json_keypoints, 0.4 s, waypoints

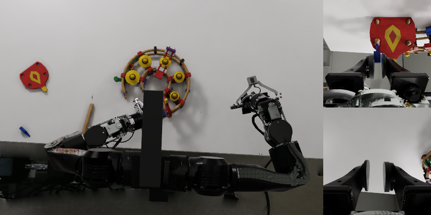R 287 -307 148, 45 12 -89, -26 97 0, 22. L 207 -5 104, 42 -75 -51, 87 49 0, 13. Camera 10 -17 1560, 15 1 -99, 7 -100 0
{"right": {"points": [232.9, -320.5, 254.6, 292.5, -327.1, 148.4, 281.5, -286.0, 148.2]}, "left": {"points": [157.1, 84.9, 164.8, 221.9, 2.6, 103.9, 192.9, -13.5, 103.8]}}

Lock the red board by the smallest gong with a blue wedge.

{"right": {"points": [232.9, -320.4, 254.6, 292.5, -327.2, 148.5, 281.5, -285.8, 148.2]}, "left": {"points": [157.7, 83.8, 160.3, 216.4, -1.9, 99.5, 198.9, -11.6, 99.4]}}
